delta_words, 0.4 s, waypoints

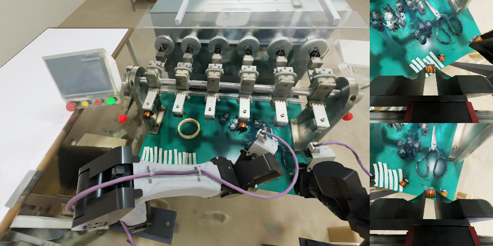R 319 608 162, -2 69 73, 100 -1 4, 27. L 163 591 193, 49 68 54, 75 -2 -66, 26. Camera 680, -8 83 56, 100 10 0

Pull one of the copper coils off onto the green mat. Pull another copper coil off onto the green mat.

R right 1 down 38 near 4 tipnear 3 ccw 4 close 20 L right 5 down 48 near 6 tipnear 1 cw 6 tipleft 3 close 20
